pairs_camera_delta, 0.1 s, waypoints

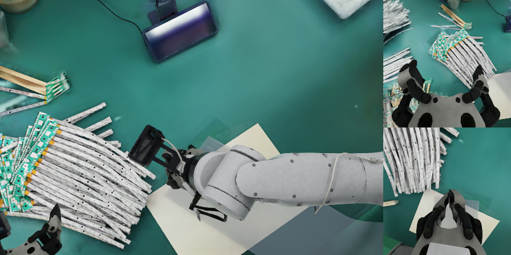R -44 72 958, -48 -5 87, 51 -83 23, 0. L -295 165 821, -36 -55 75, 90 -43 12, 121. Camera 1018, 0 -25 -97

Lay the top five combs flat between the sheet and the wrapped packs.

R: position x=+0 y=+16 z=+7 rotation rx=+0.1 ry=+0.3 rz=+0.2 grip=+29
